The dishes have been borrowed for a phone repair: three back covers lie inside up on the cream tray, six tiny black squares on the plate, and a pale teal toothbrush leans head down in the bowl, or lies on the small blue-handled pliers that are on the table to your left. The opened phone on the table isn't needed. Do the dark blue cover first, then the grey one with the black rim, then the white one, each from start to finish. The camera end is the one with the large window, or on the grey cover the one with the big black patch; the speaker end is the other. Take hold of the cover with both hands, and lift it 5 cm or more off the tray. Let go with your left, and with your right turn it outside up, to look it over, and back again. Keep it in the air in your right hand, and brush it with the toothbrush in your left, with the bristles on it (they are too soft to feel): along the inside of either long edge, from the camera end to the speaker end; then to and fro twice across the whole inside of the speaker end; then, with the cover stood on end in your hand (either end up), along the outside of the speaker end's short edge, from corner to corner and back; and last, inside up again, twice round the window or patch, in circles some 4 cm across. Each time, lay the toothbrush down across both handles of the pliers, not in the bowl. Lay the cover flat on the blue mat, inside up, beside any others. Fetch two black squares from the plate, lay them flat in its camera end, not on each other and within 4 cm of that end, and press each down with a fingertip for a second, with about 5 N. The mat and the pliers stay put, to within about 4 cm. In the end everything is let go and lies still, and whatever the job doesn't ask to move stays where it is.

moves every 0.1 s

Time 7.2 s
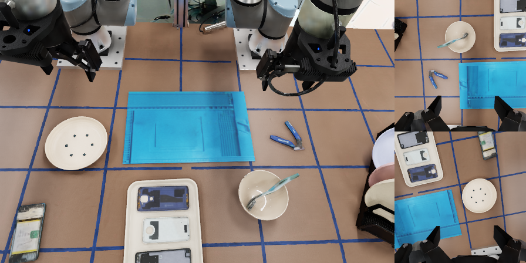C561 R440615343499600501401499514089 L557616340500600500400500498088

R502506496499496499494 L496506497499503501495
R504512493497492497494 L491512494498507502495
R510531482493479494494 L479529486496517504495
R516548472489469490490 L467545478493527507490
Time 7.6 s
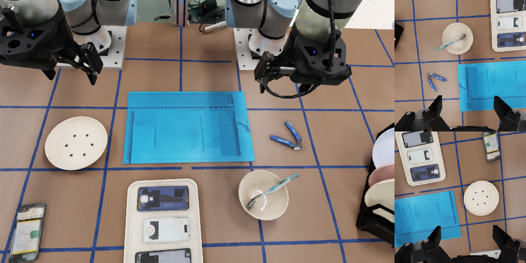C561 R441618341501600498400502507085 L555618338499600499400499504085

R522567460484455486500 L453563469491538510500
R527582452480445483500 L442577463489546512500
R530593446477439481500 L435587459487552513500
R532598444476435480500 L431592457486555514504
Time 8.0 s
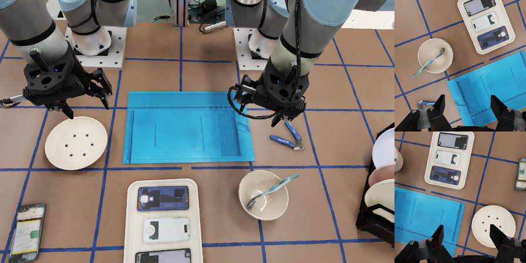C561 R447637331518598489407513465079 L542635329488599492408492539078

R533601443475433479505 L429595456485557514505
R534602443474432479505 L428597455485557515505
R534602443474432478505 L427597455485558515505
R534603443474432478505 L427598456485558515500
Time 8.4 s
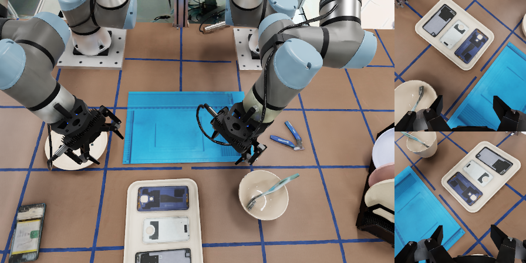C561 R456661317543589488444516418082 L526658317472595490438490578084

R536598446476437480500 L428597457486556514500
R538593447478443481500 L429595457486554514500
R540579455483457486500 L436586461488545512500
R541567461487468489500 L442578465490537510500
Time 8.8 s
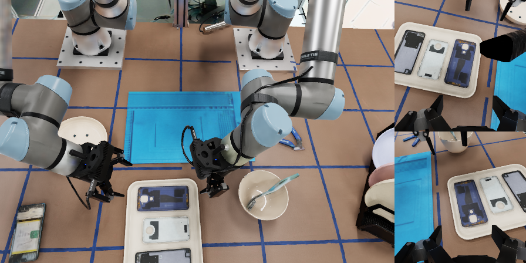C561 R465683305560580498491505401084 L510680306458591495478496597083

R537549472492480493500 L456561473493525507500
R531535480495488496500 L467545480496515504500
R521522488498494498500 L479529488498508502500
R513512493499497499500 L488517493499504501500
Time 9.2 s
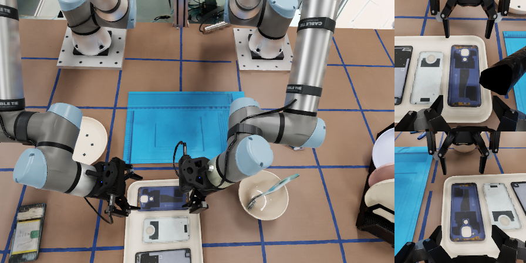C561 R473693300564577503504500400084 L501693301454589498494499600083

R507506496 L494509496
R504503498 L497504498
R502501499 L498502499
hold
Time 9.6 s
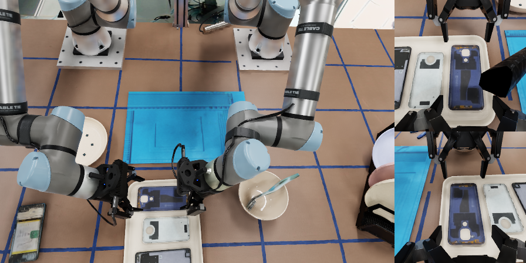C561 R474694299564577503505500400084 L500694300453588498495500600083

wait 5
R500503500 L500502500
R501505500 L500505500
R501512500 L499512500
R502519500 L498519500
R502523500 L498523500
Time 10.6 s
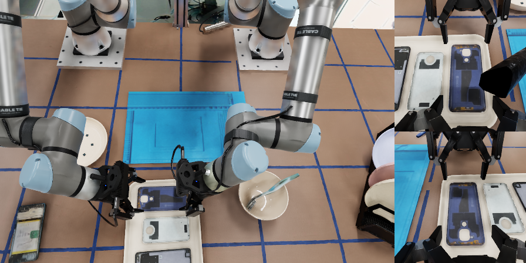C561 R475696299564577503505500400084 L500696300453588498496500600083

R502526501 L497526500
R502522501 L498523500
R501519501 L499519500
R501513501 L500514501
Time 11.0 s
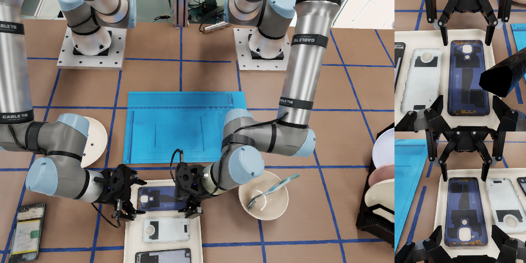C561 R475701298564577503505500400084 L499702299453588498496500600083

R501510501 L500510501
R500506501 L500507501
R500504501 L500504501
R500502501 L500503501
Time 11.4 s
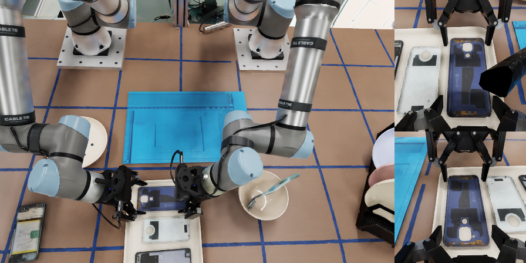C561 R475703298564577503505500400084 L499703299453588498496500600083

L500502501
R500501501500500500460 L501501501500500500460
R500501501500500500460 L501501501500500500460
R500501500500500500460 L501501501500500500460
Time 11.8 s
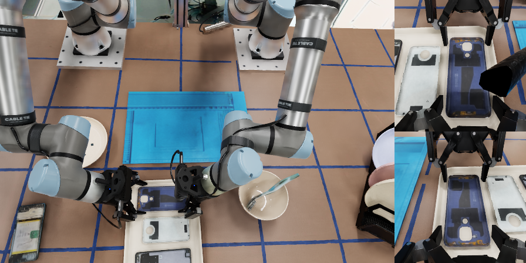C561 R475703299564577503505500400080 L499704300453588498496500600080

R500500500
R500495500500500500460 L500495500500500500460
R500491500500500500460 L500490500500500500460
R500477500500500500460 L500476500500500500460
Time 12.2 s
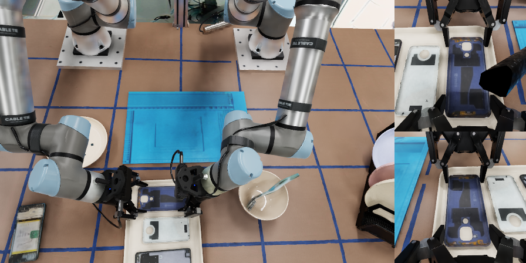C561 R475703299564577503505500400076 L499704300453588498496500600076

R500463500 L500462500
R500451499 L500451499
R499444498 L500443498
R499450498 L500450498
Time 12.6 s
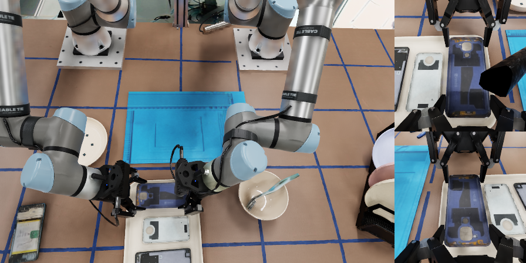C561 R475694299564577503505500400076 L499694300453588498496499600076

R499458499 L500457499
R499471499 L500470499
R500481499 L500481499
R500488499 L500488499
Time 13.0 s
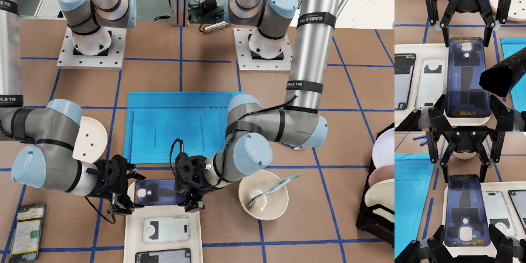C561 R475686299564577503505500400076 L499687300453588498496499600076

R500492498 L500492499
R499494498 L500495498
R499496498 L499496498
R499496498 L499496499
